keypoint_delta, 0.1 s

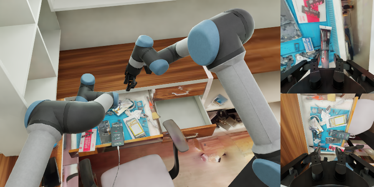R -70 930 841, -32 94 -8, 25 0 -97, 46. L -346 1190 868, -22 97 1, -97 -22 2, 42. Camera 1431, 0 77 64, 100 0 0

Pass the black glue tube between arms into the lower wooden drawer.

R500500500499500504501500496 L504512498496498501504500500
